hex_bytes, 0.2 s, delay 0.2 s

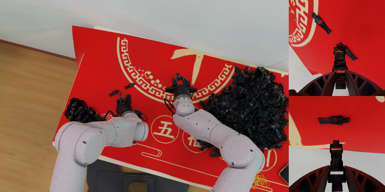R 176 1147 364, 2 57 82, -100 0 2, 22. L -121 1160 253, -31 70 64, -36 54 -76, 22. Camera 1255, 0 97 23, 100 0 0

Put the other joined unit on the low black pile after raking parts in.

800800800800800800FFF5C07F47AF93E68A06FFFF
